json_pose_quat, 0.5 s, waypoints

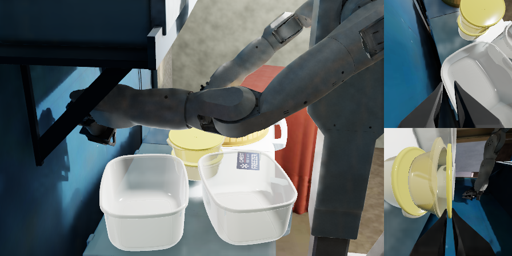R 524 -150 163, 10 98 -16, 2 15 99, 10. L 733 219 243, -13 -56 -82, -96 26 -2, 24. Camera 266 1472 916, 15 -89 -43, -99 -16 0
{"right": {"position": [0.524, -0.150, 0.163], "rotation": [0.033, 0.041, 0.759, 0.649], "gripper": 0.010}, "left": {"position": [0.733, 0.219, 0.243], "rotation": [0.232, 0.576, -0.761, 0.190], "gripper": 0.024}}

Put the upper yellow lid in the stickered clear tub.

{"right": {"position": [0.524, -0.143, 0.189], "rotation": [0.032, 0.040, 0.760, 0.648], "gripper": 0.000}, "left": {"gripper": 0.025}}
